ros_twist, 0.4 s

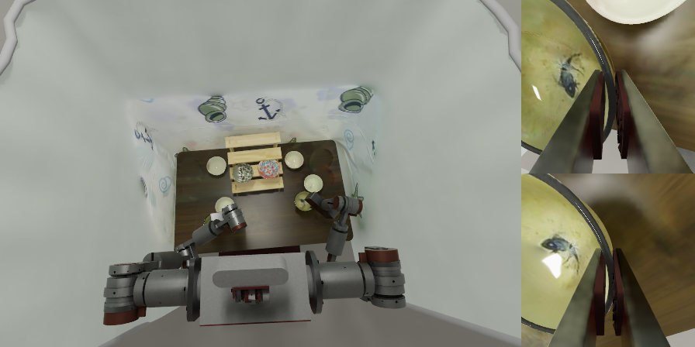R 319 -305 93, 14 17 -98, -65 -72 -22, 3. L 258 165 115, -5 23 -97, 15 -96 -23, 6. Camera 74 -34 1425, 32 0 -95, -4 -100 -1

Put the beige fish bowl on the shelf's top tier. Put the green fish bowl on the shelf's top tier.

right_twist: {linear: {x: 0.116, y: 0.080, z: 0.127}, angular: {x: 0.00, y: 0.00, z: -0.15}}
right_gripper: {position: 0.000}
left_twist: {linear: {x: 0.139, y: -0.065, z: 0.124}, angular: {x: -0.03, y: 0.00, z: -0.71}}
left_gripper: {position: 0.000}
